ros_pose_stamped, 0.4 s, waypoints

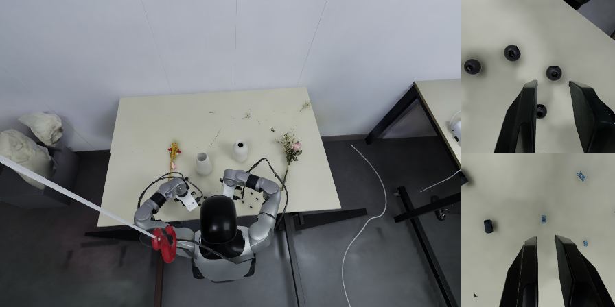R 274 -51 41, 0 0 -100, 26 97 0, 12. L 211 156 41, -21 -15 -97, -56 83 -1, 25. Camera -106 -25 1160, 46 -3 -89, -7 -100 0
right_pose: {position: {x: 0.2745, y: -0.0507, z: 0.0407}, orientation: {x: 0.129, y: 0.992, z: -0.001, w: 0.002}}
right_gripper: {position: 0.0117}
left_pose: {position: {x: 0.2114, y: 0.1556, z: 0.0409}, orientation: {x: 0.289, y: -0.948, z: 0.041, w: 0.125}}
left_gripper: {position: 0.0252}

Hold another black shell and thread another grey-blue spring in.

right_pose: {position: {x: 0.2743, y: -0.0507, z: 0.0125}, orientation: {x: 0.120, y: 0.993, z: -0.001, w: 0.003}}
left_pose: {position: {x: 0.2093, y: 0.1564, z: 0.0132}, orientation: {x: 0.297, y: -0.946, z: 0.040, w: 0.122}}
left_gripper: {position: 0.0257}
